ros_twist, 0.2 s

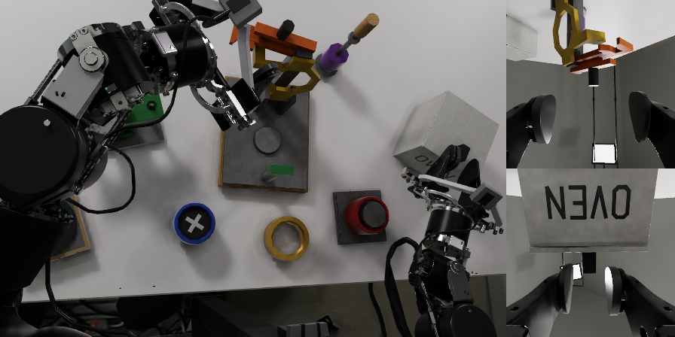R 276 -294 120, 86 -50 -8, 50 87 1, 36. L 372 83 252, 48 -74 -48, 84 54 1, 75. Camera 145 200 707, 17 -25 -95, -2 -97 25

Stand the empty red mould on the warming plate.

right_twist: {linear: {x: -0.035, y: 0.007, z: 0.024}, angular: {x: 0.22, y: 0.76, z: 0.65}}
right_gripper: {position: 0.036}
left_twist: {linear: {x: -0.136, y: -0.185, z: -0.124}, angular: {x: 0.15, y: 0.10, z: -0.13}}
left_gripper: {position: 0.080}
